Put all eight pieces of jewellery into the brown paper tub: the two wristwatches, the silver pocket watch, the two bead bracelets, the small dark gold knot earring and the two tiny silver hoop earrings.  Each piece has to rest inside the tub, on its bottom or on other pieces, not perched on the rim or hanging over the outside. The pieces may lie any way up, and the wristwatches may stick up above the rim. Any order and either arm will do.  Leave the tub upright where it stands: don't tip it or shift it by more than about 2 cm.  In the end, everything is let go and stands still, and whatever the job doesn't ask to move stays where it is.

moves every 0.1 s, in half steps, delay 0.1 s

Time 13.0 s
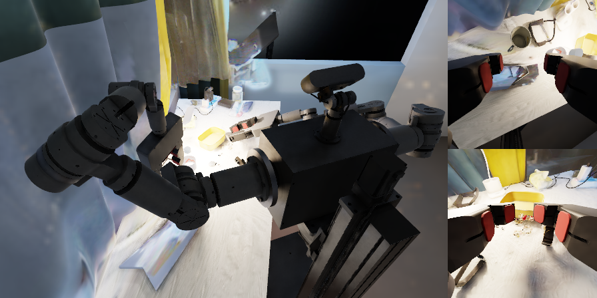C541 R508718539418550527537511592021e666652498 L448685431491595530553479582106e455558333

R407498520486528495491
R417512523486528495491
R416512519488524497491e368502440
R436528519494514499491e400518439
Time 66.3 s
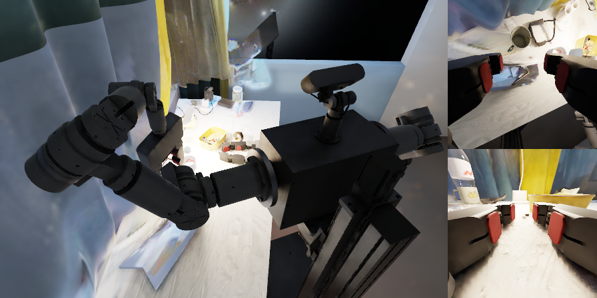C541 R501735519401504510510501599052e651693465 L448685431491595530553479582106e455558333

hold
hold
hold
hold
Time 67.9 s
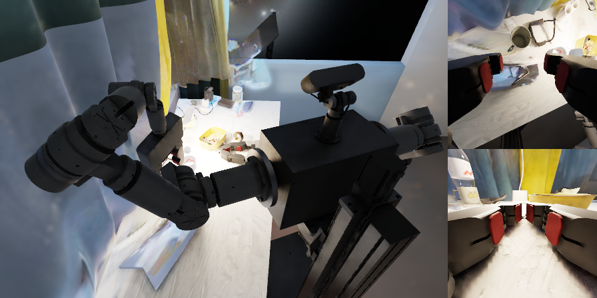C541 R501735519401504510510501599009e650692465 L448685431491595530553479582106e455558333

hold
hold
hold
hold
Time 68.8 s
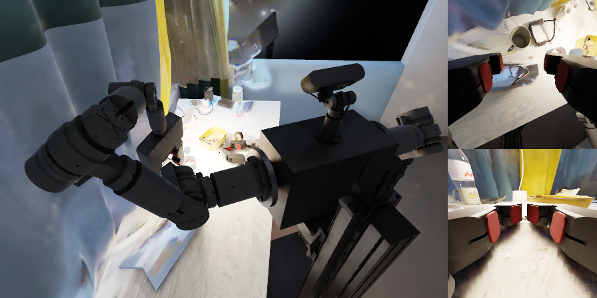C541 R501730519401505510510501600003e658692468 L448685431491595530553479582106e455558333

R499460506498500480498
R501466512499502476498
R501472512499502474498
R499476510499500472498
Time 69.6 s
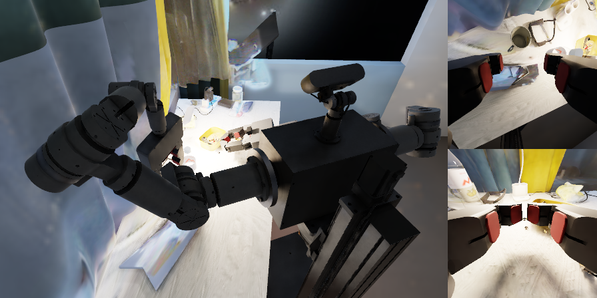C541 R500719520408538509510502599003e668663494 L448685431491595530553479582106e455558333

R500494504
hold
hold
hold
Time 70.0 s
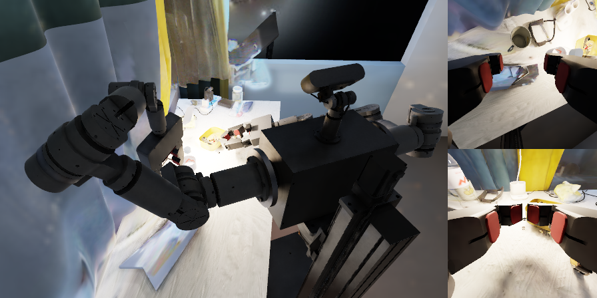C541 R500718522409540509510500599003e666656497 L448685431491595530553479582106e455558333

R497494510
R494488521498502500498
R485490549496510496498
R488492539497508492498
R487494551495510487498
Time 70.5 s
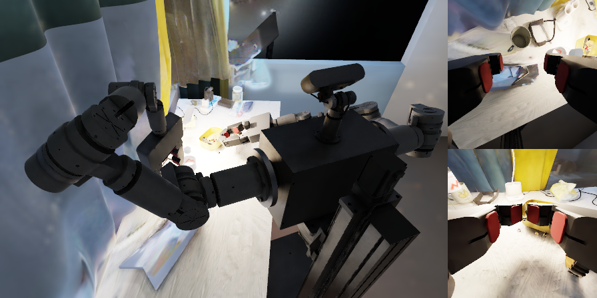C541 R498717528410542512514503599003e663653498 L448685431491595530553479582106e455558333

R490494535497508486498
R486520561495518473498e429500488
R482542595492532465498e384506472
R477566600491532469498e375518461
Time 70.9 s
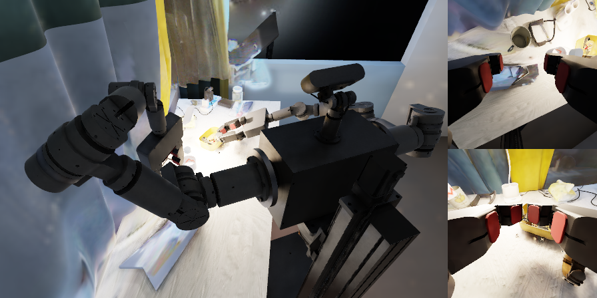C541 R493714531413547513517505598003e655653496 L448685431491595530553479582106e455558333

R479586588493528475498e382526451
R474552521497508492498
R480532496
R488512499
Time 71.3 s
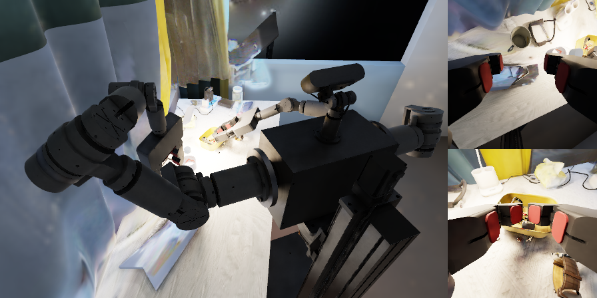C541 R489726544422558522531505595002e638657490 L448685431491595530553479582106e455558333

R496504500
hold
hold
hold
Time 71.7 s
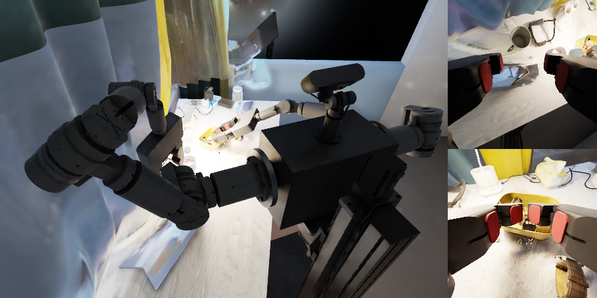C541 R488727544422558522531505595002e636658488 L448685431491595530553479582106e455558333

R500500500500500500533
R500500500500500500533
R500498500500500500525
hold
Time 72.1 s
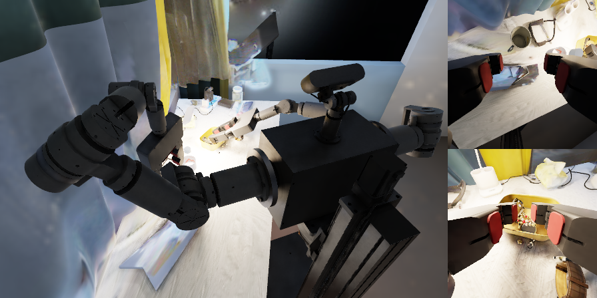C541 R488727544422558522531506595038e637657489 L448685431491595530553479582106e455558333

R504488498
R508478497500500500517
R521456496500500498506
R533438493
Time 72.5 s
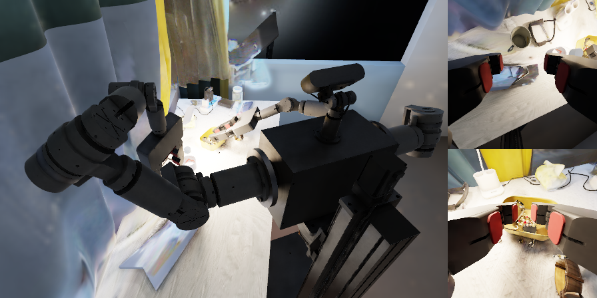C541 R490723542422559522531506595013e641656491 L448685431491595530553479582106e455558333

R540448484504502504519e568500525
R543470472507502509500
R538502462508504515540
R533526455510506519540
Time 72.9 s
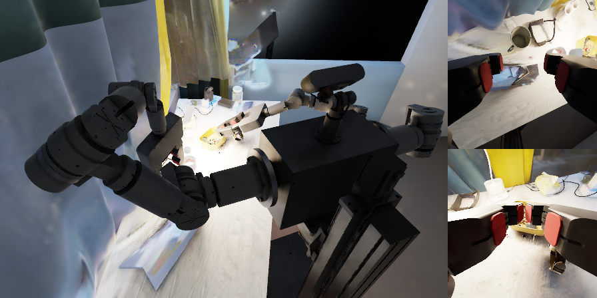C541 R496714538419554525532505595041e652657494 L448685431491595530553479582106e455558333

R530536445512506519540e567616453
R530536447514506520540e557644418
R528538449514506522516
R528540449512506523518
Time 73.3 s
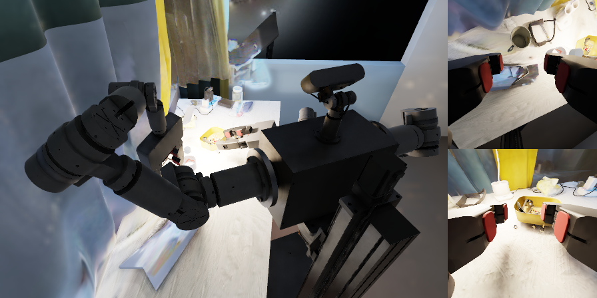C541 R502721526413539532535502593098e666678483 L448685431491595530553479582106e455558333

R520532460511504525508e533614359
R514530467513502528500
R510524479511502527500
R508522483509500525500
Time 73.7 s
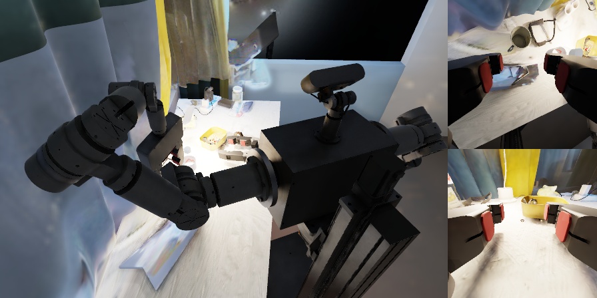C541 R506727519409518537538501593106e672699459 L448685431491595530553479582106e455558333

R503512486506498519500
R501502490505500513500
R500500496
Re501496508
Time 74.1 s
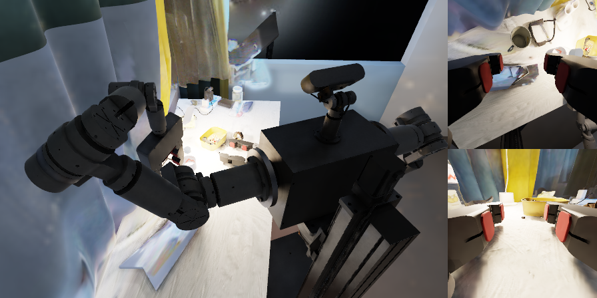C541 R507729517408506538538501593106e671701453 L448685431491595530553479582106e455558333

Re503494512
hold
hold
hold
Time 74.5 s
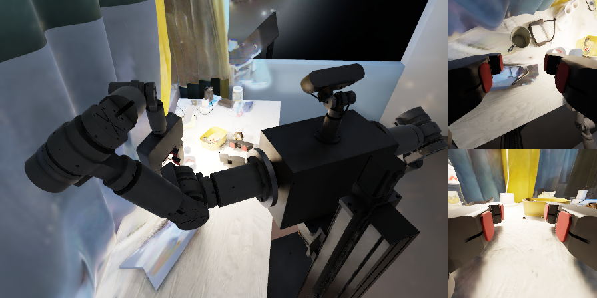C541 R507730517408505538538501593106e671701454 L448685431491595530553479582106e455558333

hold
hold
hold
hold
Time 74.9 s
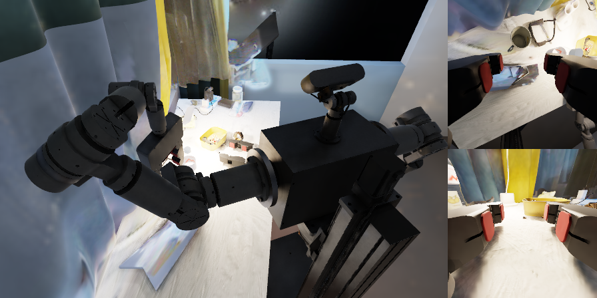C541 R507730517408505538538501593106e671701454 L448685431491595530553479582106e455558333

R511500495
R521500490
R527500489
R527502489e533494510
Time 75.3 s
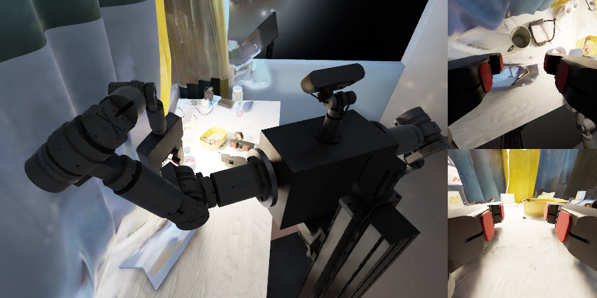C541 R510729515407505538538501593106e674701454 L448685431491595530553479582106e455558333

R517502496e521492514
R506500505
hold
hold
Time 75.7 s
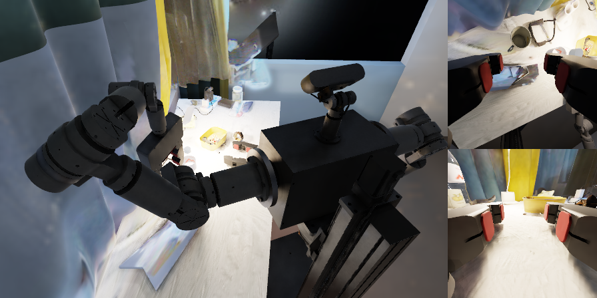C541 R513731514408506538538500593106e677700454 L448685431491595530553479582106e455558333

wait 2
R494500503
R489500507
R491498505
Re501496510
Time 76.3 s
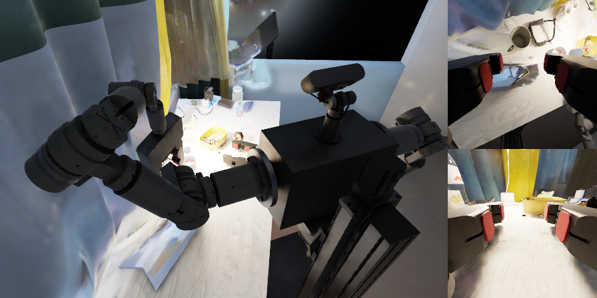C541 R511730516408505538538501593106e676700455 L448685431491595530553479582106e455558333

Re503496508
hold
hold
hold
